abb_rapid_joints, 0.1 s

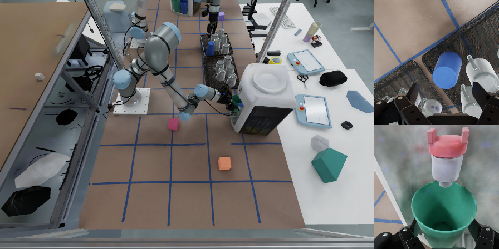R joints 64 -48 111 -207 -64 -17, 752 -464 94, 84 6 -54, 8 -100 0, 77. L joints -89 -112 -91 -68 76 -149, 620 182 166, -4 -24 -97, 50 84 -23, 87. Camera 432 -1123 1004, -2 48 -88, 100 0 -2
T_ROB_R: MoveAbsJ [63.7,-48.5,111.0,-207.4,-63.5,-17.2], vmax, fine, tool0;
T_ROB_R: g_MoveTo 77.4;
T_ROB_L: MoveAbsJ [-89.0,-112.3,-90.7,-68.3,75.8,-148.9], vmax, fine, tool0;
T_ROB_L: g_MoveTo 86.8;

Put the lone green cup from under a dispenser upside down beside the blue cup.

T_ROB_R: MoveAbsJ [63.9,-47.6,110.3,-208.3,-63.6,-16.8], vmax, fine, tool0;
T_ROB_R: g_MoveTo 37.6;
T_ROB_L: MoveAbsJ [-84.9,-111.2,-91.3,-71.9,68.0,-136.6], vmax, fine, tool0;
T_ROB_L: g_MoveTo 87.4;
